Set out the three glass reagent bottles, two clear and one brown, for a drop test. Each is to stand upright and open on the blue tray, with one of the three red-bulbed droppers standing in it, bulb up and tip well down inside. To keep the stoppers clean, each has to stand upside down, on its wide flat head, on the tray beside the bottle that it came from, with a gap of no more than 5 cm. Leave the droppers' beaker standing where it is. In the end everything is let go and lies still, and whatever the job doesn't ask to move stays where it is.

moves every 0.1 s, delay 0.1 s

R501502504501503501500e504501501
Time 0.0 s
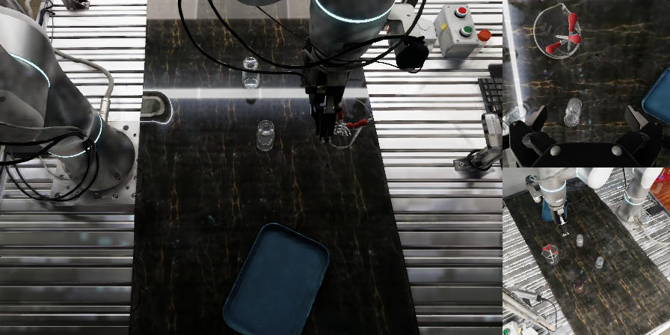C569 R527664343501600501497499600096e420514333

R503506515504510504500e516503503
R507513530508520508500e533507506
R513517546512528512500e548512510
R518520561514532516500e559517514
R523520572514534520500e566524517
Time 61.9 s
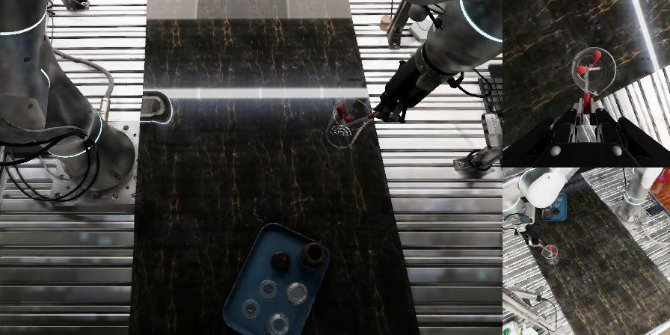C569 R561666348485598511460505408008e458529338

R516450494e491495491
R505452499
R500453501501499500493
R500470501
R506486500
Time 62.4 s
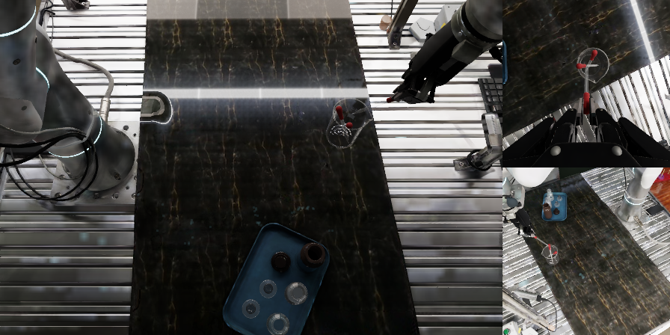C569 R563646346485598511460504408008e455527335

R502498500
hold
hold
R499501492498502499493e497498500
R497502473495508499493e492495498
R492504446491516498493e484491495
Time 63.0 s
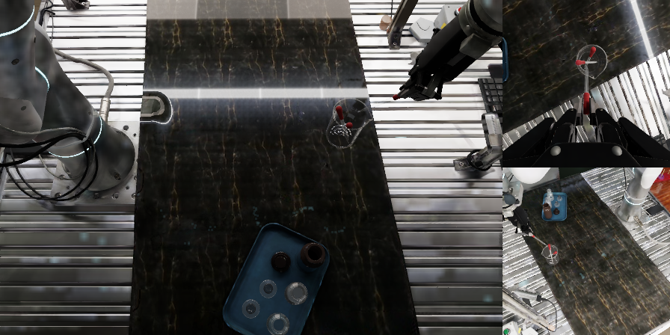C569 R564644344486599510458504409008e453526335

R486504419488523497493e477487492
R473505397486528496493e469484490
R461505384484531495493e463483490
R446506380484534495493e458482490
R434507385486534494493e455483491
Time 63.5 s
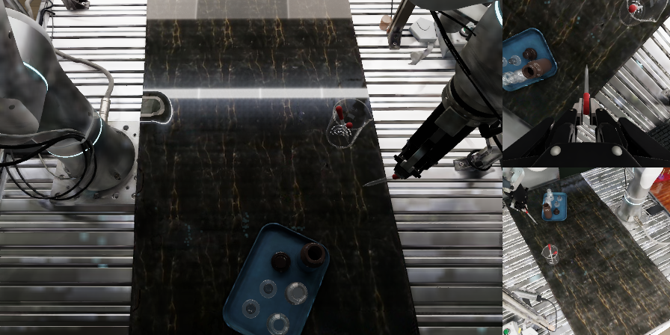C569 R556646301495599491422491438008e442521331

R424509394488533494493e453485492
R418512408490532494493e453487493
R418514425492528494493e456490495
R423516444494524495493e459492497
R433516461496520495493e465494498
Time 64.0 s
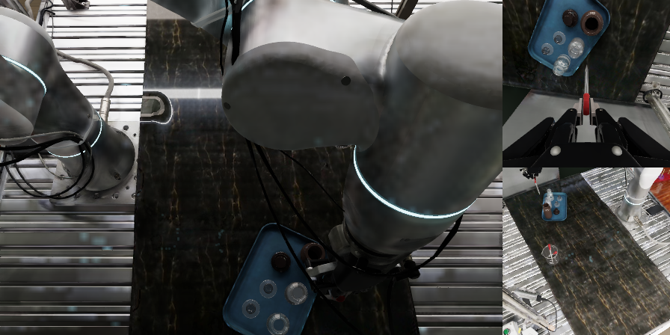C569 R524649256498596473401495490008e422515328

R449515476498514496493e473496499
R467510488500508498493e483498500
R484505495500504499493e493499500
R496500498
hold
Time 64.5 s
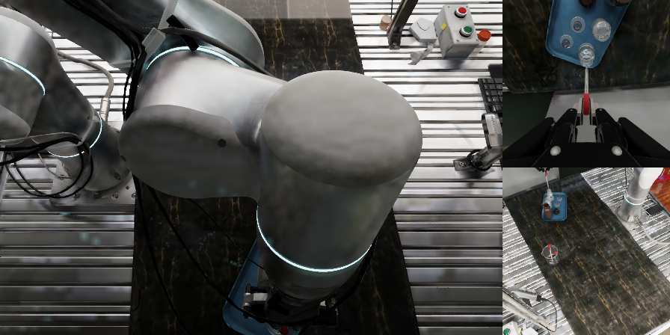C569 R507654247498596471400500508008e413513328

hold
hold
R502499500
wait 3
R500504500501500501493
R499508499
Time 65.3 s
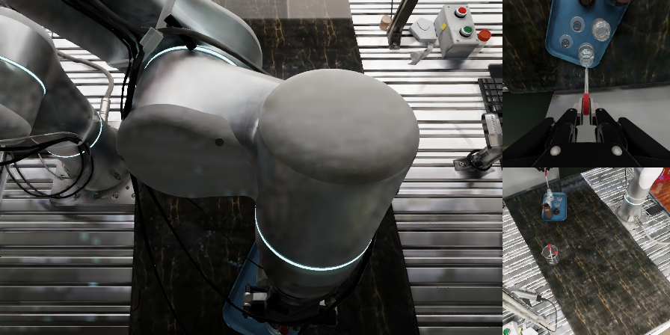C569 R507654247498596471400501508008e413513328

R497512499
R496515500500500502493
R494516500
R496516499
R497517499
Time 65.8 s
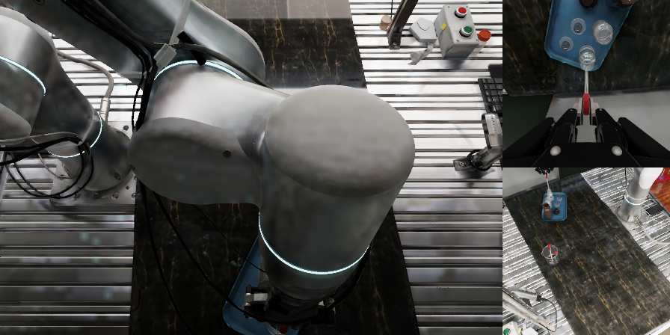C569 R507658248497596471400499508008e416514327

R496518499
R495519499
R495519499
R495515499
R495515499
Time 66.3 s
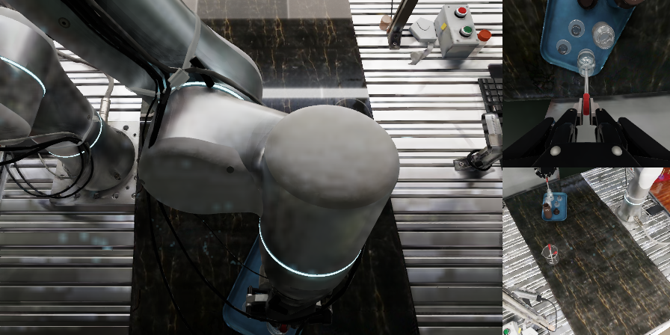C569 R507666248497596471400499508008e422515327

R497515498
R495518499
R495519499
R495515499
R497513499
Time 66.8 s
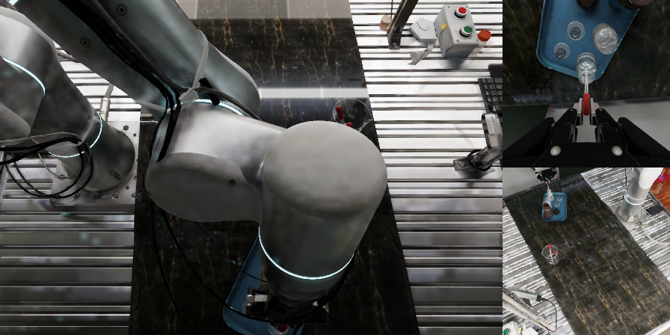C569 R507672248497596471400499508008e427516326

R500512498500500500493
R500509498
R496505499500501500519
R497502499500501500519
R499500499500500500519
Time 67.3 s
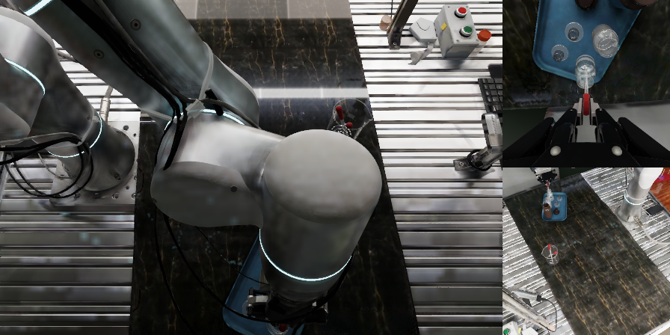C569 R508675247498596471400500508014e430517326

R501497499500500500506
R503491500500500499500
R505485501
R501478503
R498473505500500501500
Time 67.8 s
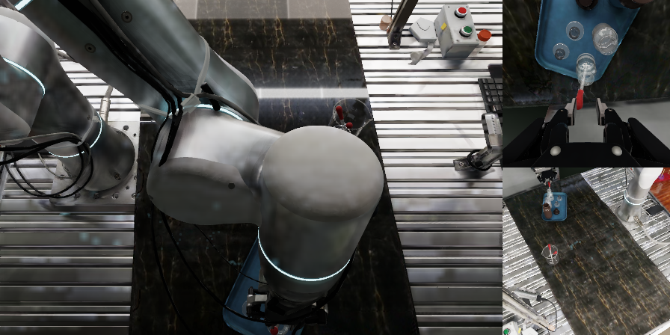C569 R507672247498596471400500508027e427516326

R500481504
R506490502
R502498501
hold
hold
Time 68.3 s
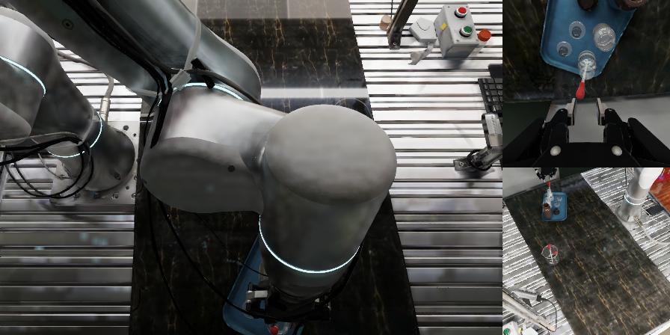C569 R507666248497596471400499508027e422515327

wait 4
R508500507501501499500e502500501
R529501529502503497500e510502503
R557502561504505495500e520504507
R577505598507505495500e529506512
R585507629509505495500e534508517
R557504589506500497500e523506512
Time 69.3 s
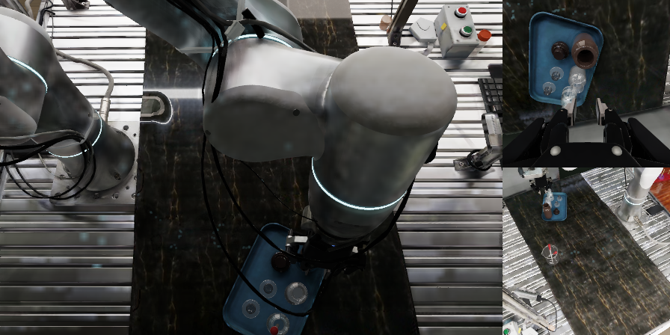C569 R527668275500598479403505522027e429516330

R548506603507500498500e522507514
R538510628511508499500e525508518
R531507602508500500500e519506515
R521505599507499501500e517506515
R511506593508505502500e516507514
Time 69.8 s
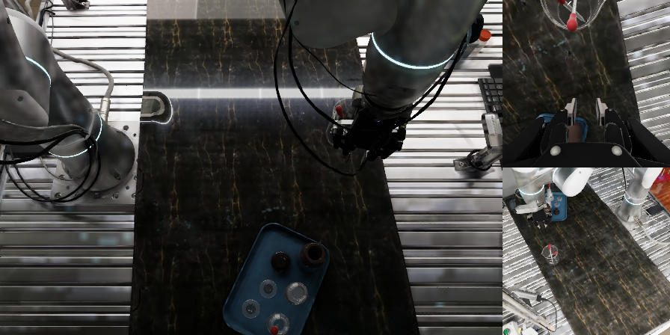C569 R547671325502600493405504530027e439519337

R508506585507500501500e513506513
R504503543503498501500e507503507
R501502508
R501501499
R500501498
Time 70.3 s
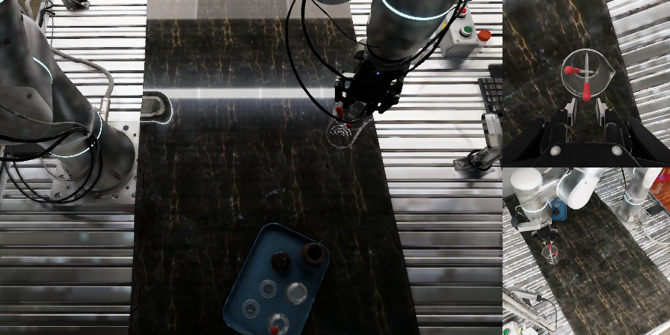C569 R549672350500600500405500532027e443521340

R500502498
R500502498
hold
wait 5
R499506500
R499512500
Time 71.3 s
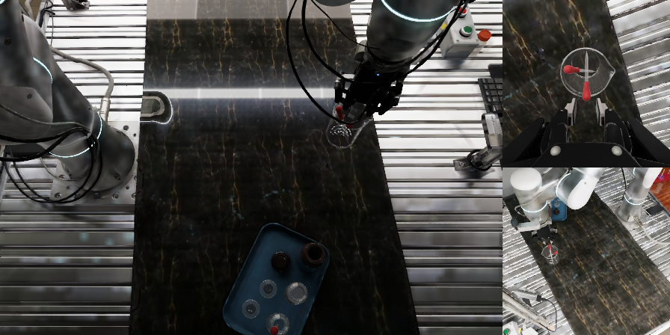C569 R549672349500600500405500532027e443521341

R496517499
R495518498
R495517499
R496517499
R496512499
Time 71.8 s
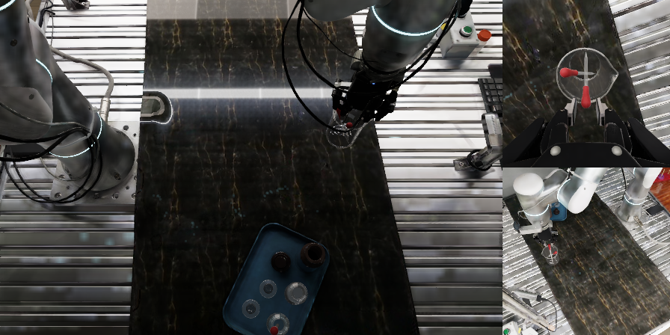C569 R549679349500600500405500532027e446522341

R498508500
R502504501
R502502501500500500474
R502500501500500499474
R501500501500500499475
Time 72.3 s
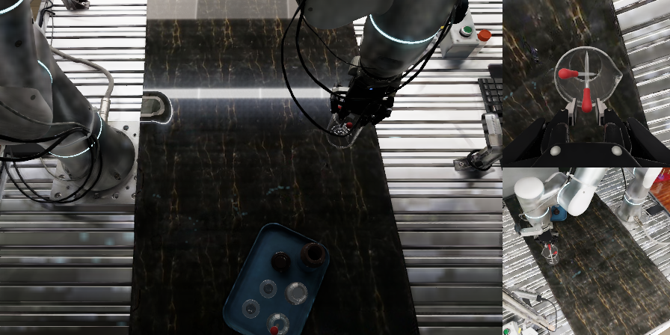C569 R549682349500600500405500533016e448523342

R499500501500500500493
R499500501500500500493
R499500501500500500493
R500496502
R502492502
R503484500501500499493
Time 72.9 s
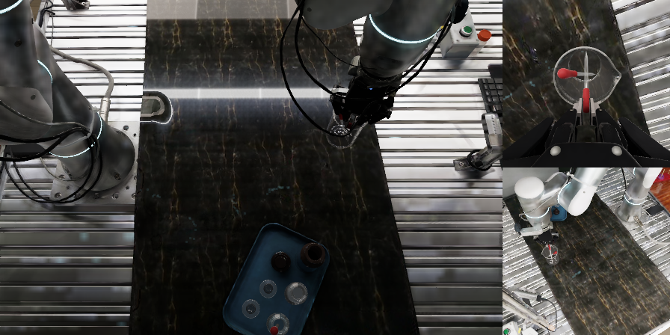C569 R549681349500600500406500533008e448523342

R505478498
R502470490
R500465484500501498493
R499458479
R497455476
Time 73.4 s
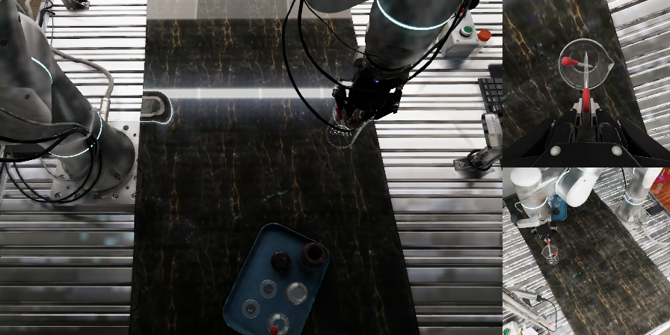C569 R548670345500600500406500533008e441520339

R500453483
R504451491501500498493
R503453497
R500455498500500500493
R500471499
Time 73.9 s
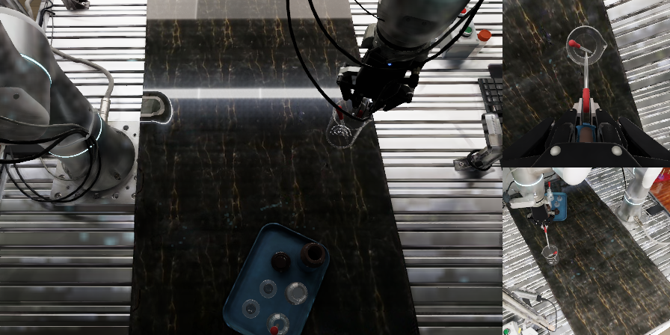C569 R545650339499600500405499533008e430516336

R505486500
R502497500
hold
hold
R496503482497503502493e504501499
R484510437488512508493e514504496
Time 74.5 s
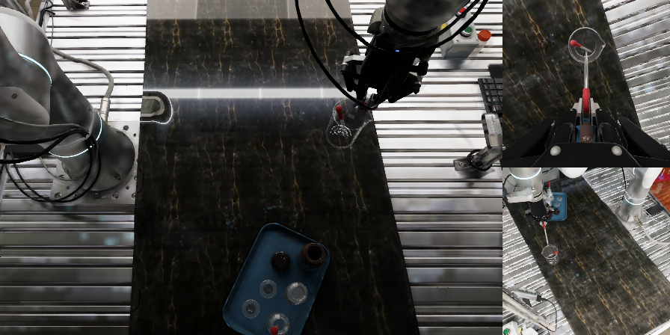C569 R546645338499600499406500533008e428516335

R469513386478522515493e526508492
R456510360472527518493e534512488
R454502370474525516493e532512486
R466499413483517510493e522509488
R486500463493507504493e510505494
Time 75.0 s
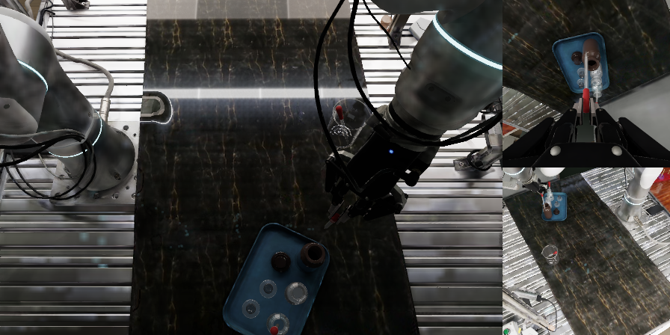C569 R527646284470589467425499566008e438519331

R498501492
hold
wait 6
R500504500
R500507500500500501493
R498511500
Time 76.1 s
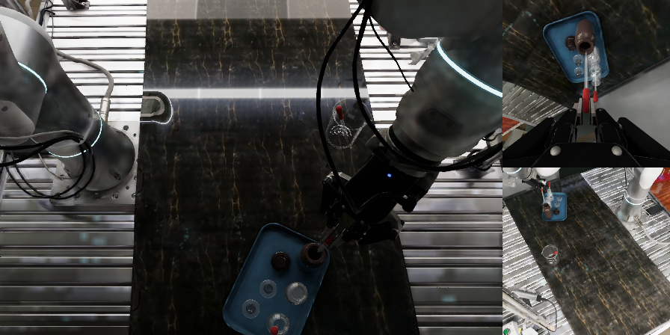C569 R525647279467588465427500568008e440520330

R497514500
R497514500
R497514500
R497515500
R498516500
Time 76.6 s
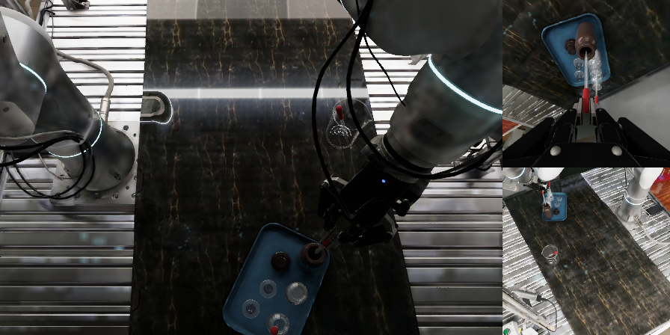C569 R525653279467587465427500568008e443521329

R497517500
R497517499
R497513499
R497513499
R498515500
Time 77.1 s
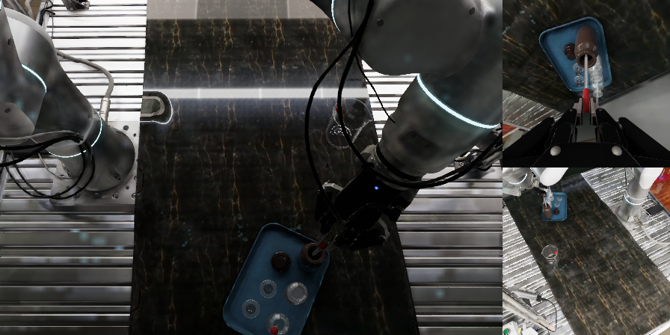C569 R525659279467587465427500568008e446522329

R497517500
R496517499
R497513499
R497513499
R498514499
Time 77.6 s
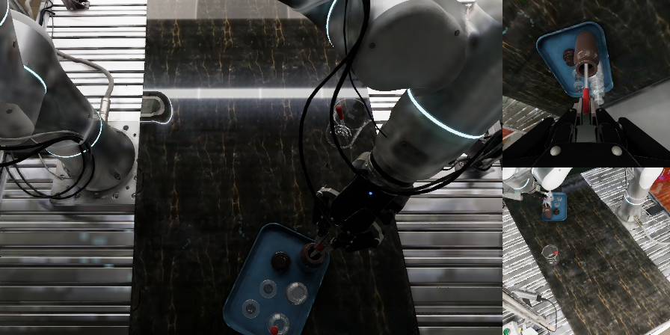C569 R525666279467587465427499568008e448524329

R497516499
R497517498
R497513498
R498512498
R500511499
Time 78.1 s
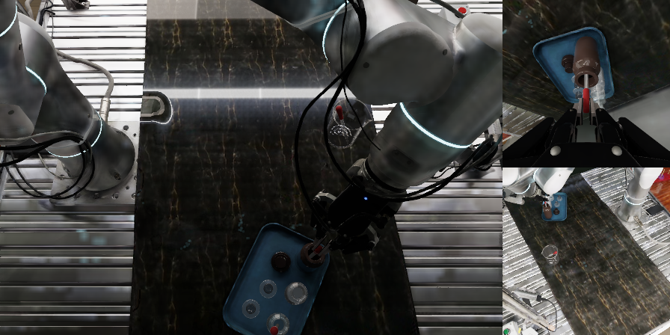C569 R525672279467587465427499568008e451525329

R500509499
R499505498500501500519
R499501498500501500519
R500499499500500499519
R501498499500500499506
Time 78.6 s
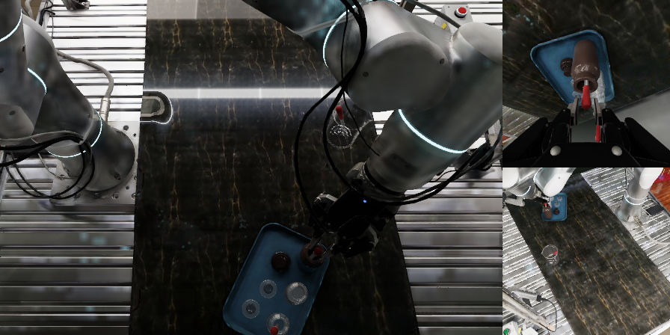C569 R526675279467587465427499568024e453526329

R503492501
R505486502
R505477504
R504472506
R504480505
